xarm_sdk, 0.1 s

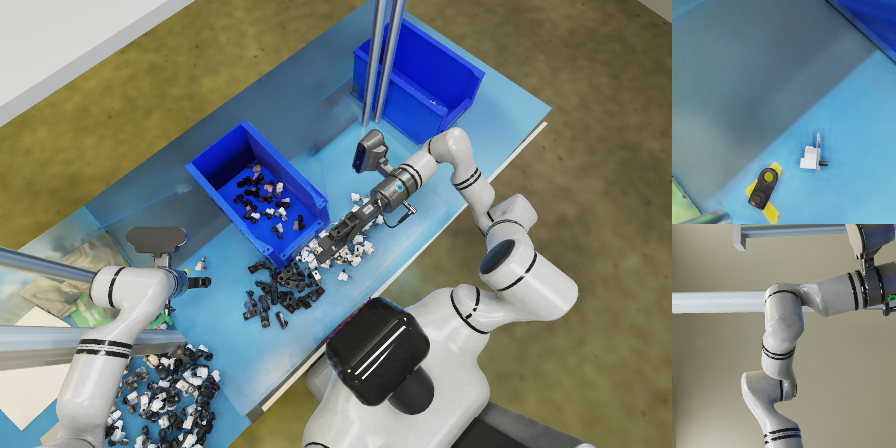R 233 -53 381, -1 99 14, 0 14 -99, 62. L 438 192 135, 22 -2 -97, -64 -76 -13, 42. Camera 122 27 907, 24 -22 -95, -68 -73 0
right.set_servo_cartesian([232.7, -52.8, 381.0, -81.7, 0.0, 0.5])
right.set_gripper_position(846)
left.set_servo_cartesian([437.9, 191.7, 134.9, -172.4, -10.6, -41.8])
left.set_gripper_position(580)

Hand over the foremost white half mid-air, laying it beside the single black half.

finish()
